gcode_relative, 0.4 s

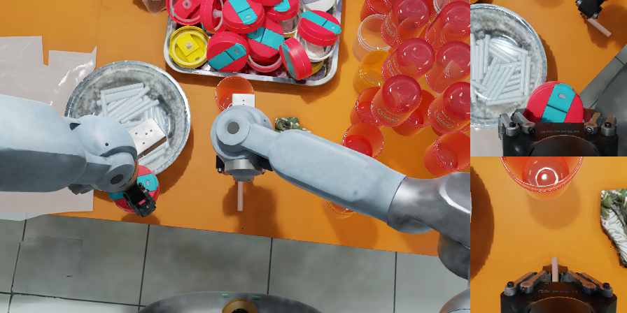R 410 6 12, -1 1 -100, 3 -100 -1, 9. L 350 194 125, 1 0 -100, -78 -63 -1, 81. Camera 171 4 1228, 22 1 -98, 5 -100 0

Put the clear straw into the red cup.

T1 G91 G1 X-5.9 Y-1.1 Z52.8 A0.9 B-3.4 C1.3 S0.0
T2 G91 G1 X0.0 Y0.0 Z0.0 A0.0 B0.0 C0.0 S68.2
